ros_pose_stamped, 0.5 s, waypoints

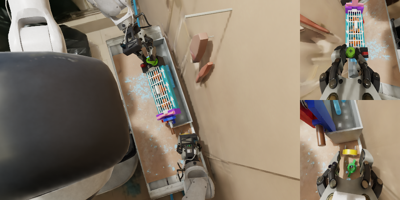R 381 -79 39, 13 78 -61, 99 -16 1, 60. L 295 246 224, 33 -81 -49, -85 -3 -52, 23. Camera 216 -62 1056, 5 18 -98, 97 -25 0
right_pose: {position: {x: 0.3810, y: -0.0794, z: 0.0392}, orientation: {x: -0.681, y: -0.582, z: -0.342, w: 0.284}}
right_gripper: {position: 0.0601}
left_pose: {position: {x: 0.2954, y: 0.2463, z: 0.2245}, orientation: {x: 0.527, y: -0.685, z: 0.485, w: 0.135}}
left_gripper: {position: 0.0230}

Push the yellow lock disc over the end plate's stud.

right_pose: {position: {x: 0.3810, y: -0.0793, z: 0.0265}, orientation: {x: -0.682, y: -0.582, z: -0.342, w: 0.283}}
right_gripper: {position: 0.0614}
left_pose: {position: {x: 0.2970, y: 0.2465, z: 0.2245}, orientation: {x: 0.533, y: -0.682, z: 0.479, w: 0.144}}
left_gripper: {position: 0.0000}
